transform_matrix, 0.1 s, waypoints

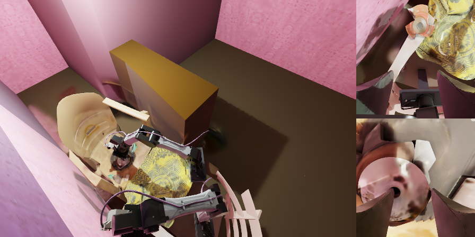R 528 -308 48, 45 2 -89, -19 -97 -12, 52. L 283 189 497, 42 -4 -91, -2 -100 3, 63. Camera 136 265 1327, -3 -58 -82, -100 5 0
right matrix: 0.874 -0.193 0.447 0.528 -0.224 -0.974 0.018 -0.308 0.432 -0.115 -0.894 0.048; gripper: 0.052
left matrix: 0.906 -0.018 0.424 0.283 -0.003 -0.999 -0.035 0.189 0.424 0.031 -0.905 0.497; gripper: 0.063

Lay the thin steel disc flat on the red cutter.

right matrix: 0.853 -0.192 0.485 0.537 -0.218 -0.976 -0.004 -0.307 0.474 -0.102 -0.875 0.104; gripper: 0.051
left matrix: 0.910 -0.048 0.412 0.287 -0.027 -0.998 -0.057 0.185 0.414 0.040 -0.909 0.465; gripper: 0.062
